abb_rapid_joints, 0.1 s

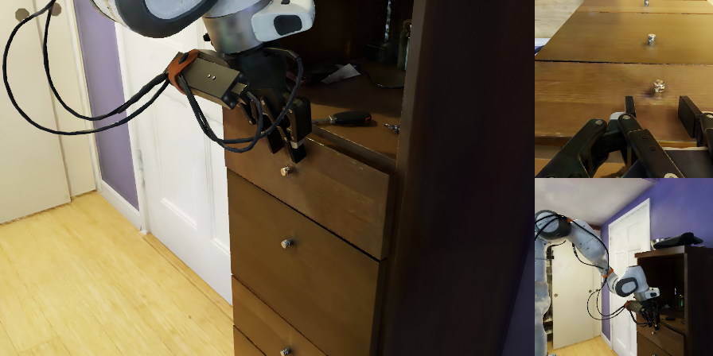R joints -11 0 3 -142 -1 162 -9, 553 -73 190, 34 -5 -94, -6 100 -7, 43. Camera 124 -642 513, 51 73 -46, 82 -57 0
MoveAbsJ [-10.8,0.2,3.3,-141.8,-1.5,161.7,-8.8], vmax, fine, tool0;
g_MoveTo 43.3;

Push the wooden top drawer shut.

MoveAbsJ [-10.6,2.5,3.6,-139.9,-0.9,163.9,-9.1], vmax, fine, tool0;
